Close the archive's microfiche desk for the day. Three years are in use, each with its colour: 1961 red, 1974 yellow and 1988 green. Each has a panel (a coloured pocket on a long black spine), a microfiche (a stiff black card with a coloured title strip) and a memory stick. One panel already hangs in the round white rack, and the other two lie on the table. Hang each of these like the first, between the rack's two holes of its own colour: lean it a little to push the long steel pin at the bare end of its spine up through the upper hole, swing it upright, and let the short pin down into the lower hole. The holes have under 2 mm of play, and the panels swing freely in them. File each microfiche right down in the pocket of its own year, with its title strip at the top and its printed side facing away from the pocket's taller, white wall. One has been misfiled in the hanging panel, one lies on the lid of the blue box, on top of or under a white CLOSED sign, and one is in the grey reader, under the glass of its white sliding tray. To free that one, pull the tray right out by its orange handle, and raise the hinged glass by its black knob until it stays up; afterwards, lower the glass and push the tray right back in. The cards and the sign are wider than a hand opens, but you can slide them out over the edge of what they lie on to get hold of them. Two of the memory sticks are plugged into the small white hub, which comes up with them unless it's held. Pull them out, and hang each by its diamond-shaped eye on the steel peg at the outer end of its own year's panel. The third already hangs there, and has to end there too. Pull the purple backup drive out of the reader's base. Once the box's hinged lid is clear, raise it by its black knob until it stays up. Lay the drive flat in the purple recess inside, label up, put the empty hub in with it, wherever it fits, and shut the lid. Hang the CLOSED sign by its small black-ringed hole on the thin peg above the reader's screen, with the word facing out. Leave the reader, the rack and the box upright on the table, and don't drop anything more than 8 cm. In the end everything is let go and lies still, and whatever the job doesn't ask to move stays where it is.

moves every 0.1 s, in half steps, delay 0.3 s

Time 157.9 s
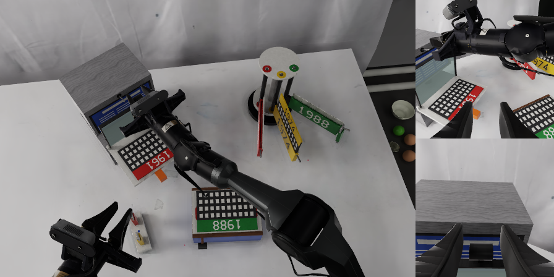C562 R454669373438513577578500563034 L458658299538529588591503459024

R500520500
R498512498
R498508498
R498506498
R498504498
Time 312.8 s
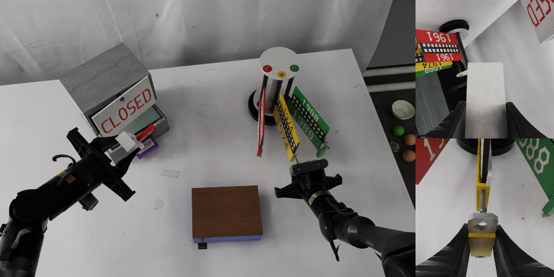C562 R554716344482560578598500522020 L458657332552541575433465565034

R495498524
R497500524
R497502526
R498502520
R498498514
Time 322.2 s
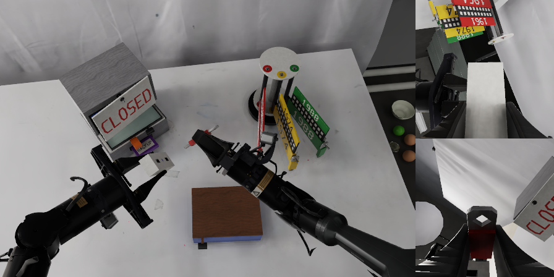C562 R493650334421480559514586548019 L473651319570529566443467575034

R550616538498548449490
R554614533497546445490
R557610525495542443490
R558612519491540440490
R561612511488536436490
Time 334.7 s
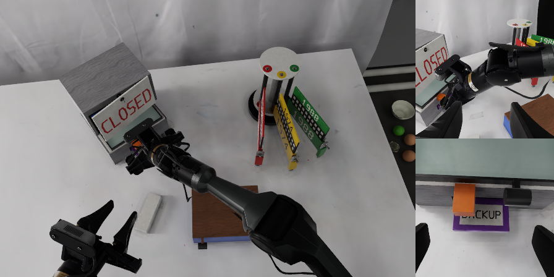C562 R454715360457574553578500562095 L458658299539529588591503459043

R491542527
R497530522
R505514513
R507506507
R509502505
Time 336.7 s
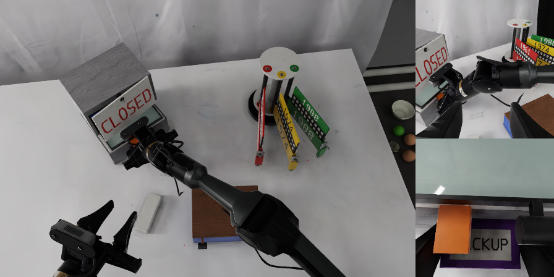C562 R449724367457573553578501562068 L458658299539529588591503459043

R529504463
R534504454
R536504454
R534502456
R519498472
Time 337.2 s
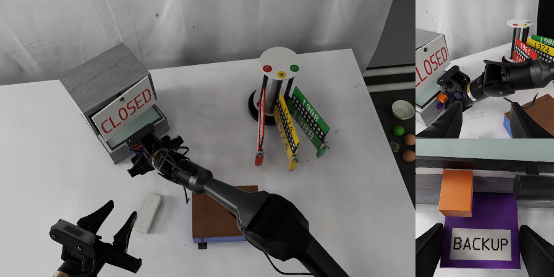C562 R454724361457573553578501562068 L458658299539529588591503459043

R507496489
R496486502
R487474506505496505490
R487472506505496505490
R487472506505496505490
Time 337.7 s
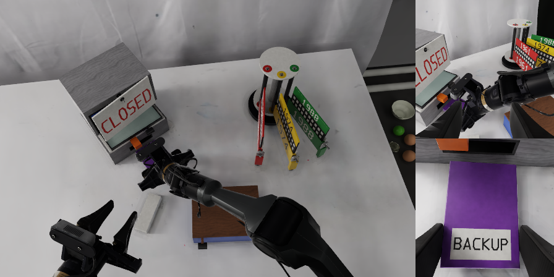C562 R461728353460576552579500561068 L458658299539529588591503459043

R487474506505496507490
R489480505503498504490
R494488503
R500496502
hold
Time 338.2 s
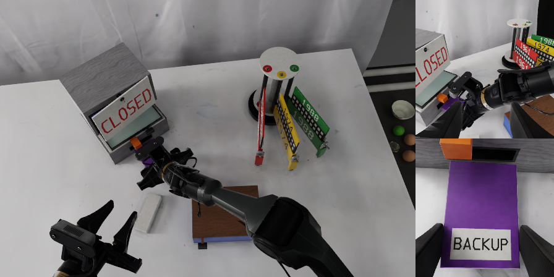C562 R460726354458574553578500562068 L458658299539529588591503459043

hold
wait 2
R513488495
R522474489498500496490
R545476481495502491490
R565488476492502485490
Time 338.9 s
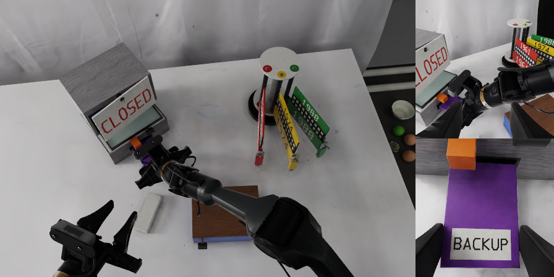C562 R459725354457573553578500563068 L458658299539529588591503459043

R598482470488504484490
R621466464488506484490
R631434464491508493490 L514518502486502496506
R631412464496510502490 L530538504471502492506
R630406459499508508490 L550568502449502492500
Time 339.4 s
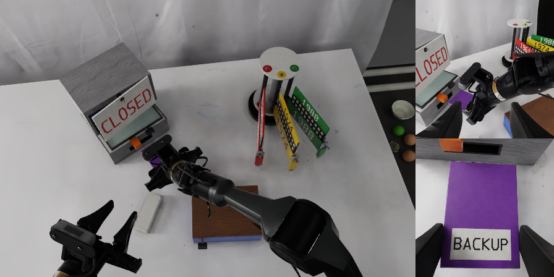C562 R469718349461577550578499562068 L458658299539529588591503459043

R632410458501508508490 L565590498432500492500
R631414453505508511490 L567604494426494499500
R629416453508508513490 L568608488425490503500
R627418451514510516490 L567610482428484509500
R623420452518510516490 L565610478434478516500
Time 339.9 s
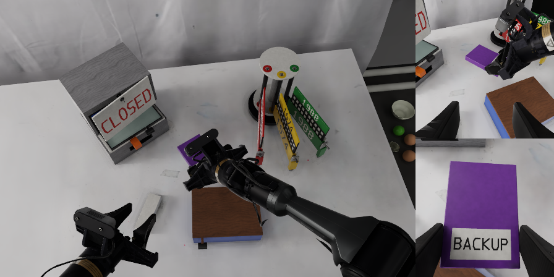C562 R496697341461576552582502558068 L466669300542550576590487459048

R619422450524510519490 L564612473441472523500
R617422450530510520490 L562616471446468530500
R611422449536512520490 L560606471460464531500
R609422451542514521490 L556602471470464535500
R598426453544514517490 L541578477482470528500
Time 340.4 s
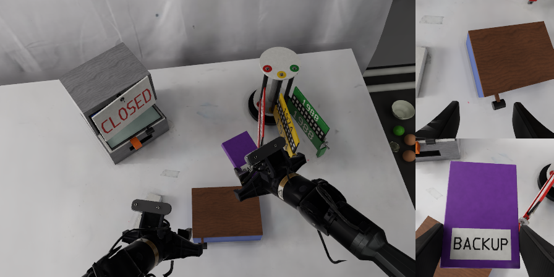C562 R523677330457564564585505552068 L482692297527585546596480481048

R590430455546514516490 L526556481491478523500
R567448464537512511490 L509528489498486514500
R550464474529510508490 L498510496501494510500
R526482489516506504490 L490500499501498506500
R510498499506504503490 L490498501501500506500
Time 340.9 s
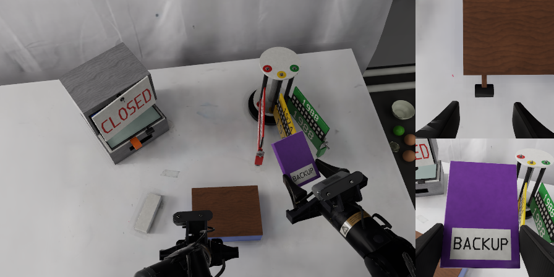C562 R544660319457535583589502545068 L493710292504594533600495503048

R502504504 L490498499
R499506506 L490498499
R499504506 L492500499
R499504506 L494500499
R500504504
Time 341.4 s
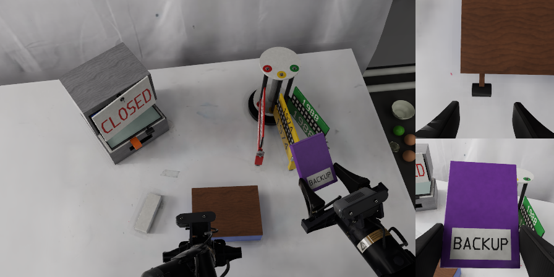C562 R549656316459525588591500542068 L494710292501595533600497505048

R500504504
R498504504
R500504502
R498502502
hold
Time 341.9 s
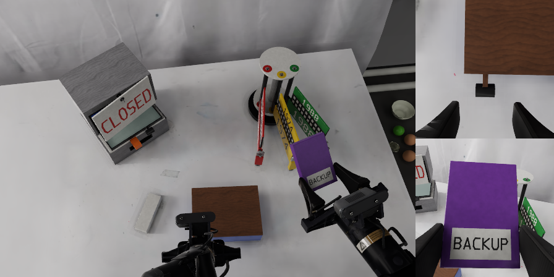C562 R549656316459524588591501542068 L493710292500594533600499504048

hold
hold
hold
hold
hold
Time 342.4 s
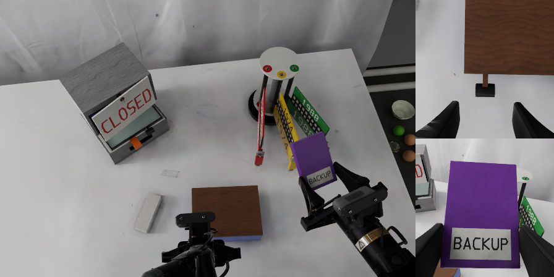C562 R549657316460525588591501541068 L493710292500594533600499504048

L499518508
L500536516
L500546520
L503550523
L504540519
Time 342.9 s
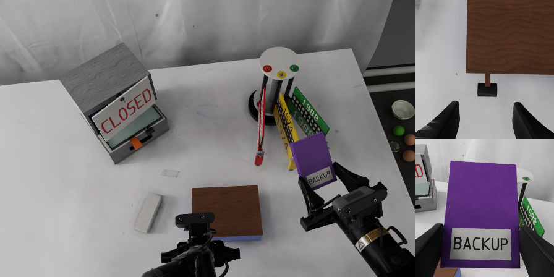C562 R549657316460525588591501541068 L492711292499594533600500504048

L504532517
L505518511
L503512508
L503506506
L503506506
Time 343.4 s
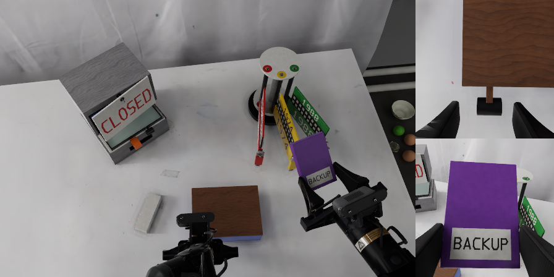C562 R549657316460525588591501541068 L492719294499594533600500504048

L502506504500500498495
L502506504500500500495
L502504504500500500492
L502502502500500500492
L502500502502500498492
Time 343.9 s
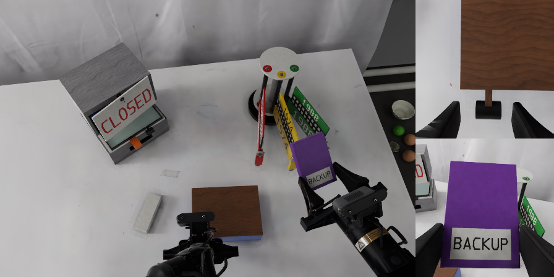C562 R549657316460525588591501542068 L492720295499594533600500504046

L504498502502500498492
L502500500500500500492
L500500498500500500492
L500500498500500500492
L500500498500500500492
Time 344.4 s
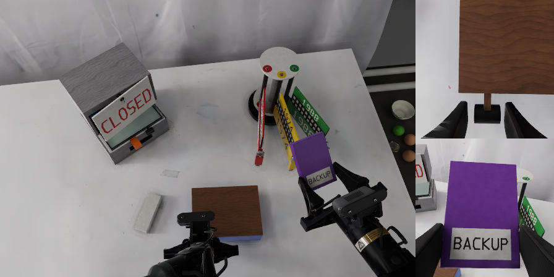C562 R549657316460525588591501542068 L492720295499594534600499504032

L500500498500500500492
L498500498500500502492
L498500500500500502495
L498500500500498500495
L500474502506498501506
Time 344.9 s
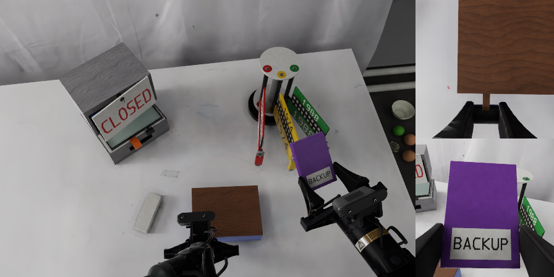C562 R549657316460525588591501542068 L493720295500594534600499504022

L500450502512500499500
L497426510516498500500
L496410516520498500500
L497406526522498501500
L496408534522498501500
